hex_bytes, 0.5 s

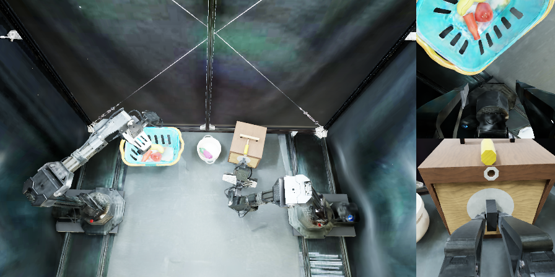R 182 1170 440, 24 20 95, 97 0 -25, 12. L -271 998 436, -2 100 -2, 74 0 -67, 62. Camera 1252, 1 90 43, 100 -2 0

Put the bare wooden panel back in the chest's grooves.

7F78048317F78C7810FFF800800800800800800008
